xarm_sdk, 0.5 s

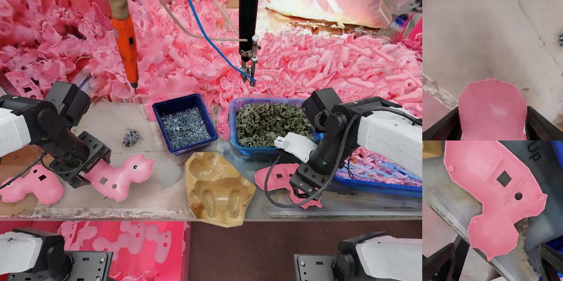R 191 -243 77, 3 6 -100, 80 -59 -1, 85. L 206 259 86, 13 -7 -99, 80 -58 15, 61. Camera -93 -26 648, 57 1 -82, 2 -100 -1
right.set_servo_cartesian([191.0, -243.4, 77.5, -179.5, -4.0, 53.5])
right.set_gripper_position(735)
left.set_servo_cartesian([206.1, 258.5, 86.1, 171.6, -0.7, 54.5])
left.set_gripper_position(529)

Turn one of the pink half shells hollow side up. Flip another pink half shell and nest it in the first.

right.set_servo_cartesian([226.7, -191.1, 88.0, -172.6, -22.2, 41.0])
right.set_gripper_position(743)
left.set_servo_cartesian([201.9, 205.2, 122.9, 152.4, -1.7, 38.0])
left.set_gripper_position(488)
